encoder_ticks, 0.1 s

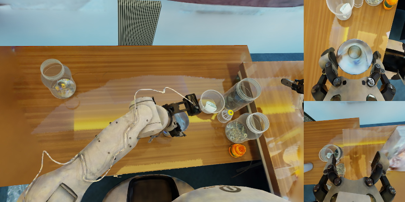R joints -64 8 57 -112 6 19 28, 467 -446 260, 71 0 -70, 0 -100 0, 111. L joints 59 -67 -41 -102 54 -25 -59, 357 -32 113, 16 -61 -77, -97 -26 1, 101. Camera 153 186 873, 35 -15 -93, -5 -99 14
1320,2134,2699,772,2115,2264,2362,111,2717,1285,1582,886,2658,1764,1378,101

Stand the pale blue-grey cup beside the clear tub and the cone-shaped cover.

1320,2134,2699,772,2115,2264,2362,112,2700,1253,1588,859,2648,1797,1329,77
